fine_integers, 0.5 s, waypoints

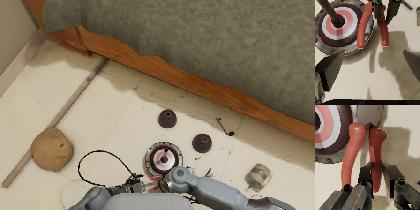R 237 -60 115, 6 17 -98, -90 -41 -13, 16. L 228 20 161, 29 -58 -76, -94 -30 -13, 82. Camera 61 -7 1445, 40 -2 -91, 0 -100 2
23666,-6032,11484,-24989,15863,615,1643,22758,1989,16098,21385,-16392,8941,8218

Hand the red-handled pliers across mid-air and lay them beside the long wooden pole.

23715,-5873,11620,-24966,15838,607,0,24253,-1333,12046,21320,-16336,9020,8179
